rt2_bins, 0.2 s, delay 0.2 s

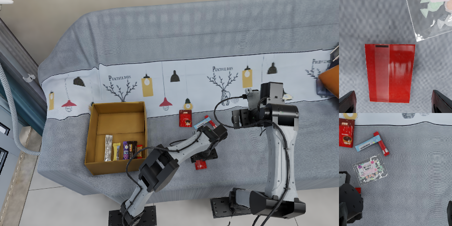R 273 -271 303, 48 1 -88, 2 -100 -1, 98. L 219 -115 45, 0 0 -100, 7 -100 0, 74. Camera -89 48 985, 53 -3 -85, -10 -99 -3

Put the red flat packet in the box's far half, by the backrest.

0 128 128 128 128 128 128 0 129 128 124 128 127 128 61
